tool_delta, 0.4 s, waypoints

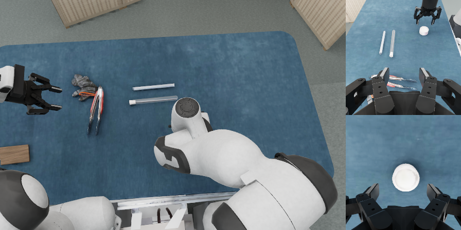R 48 1084 294, -1 100 0, 12 0 -99, 81. L -377 876 371, 70 71 9, 12 1 -99, 52. Camera 1162, 1 94 34, 100 -1 0

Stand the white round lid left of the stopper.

R505507506500501502501 L500500500
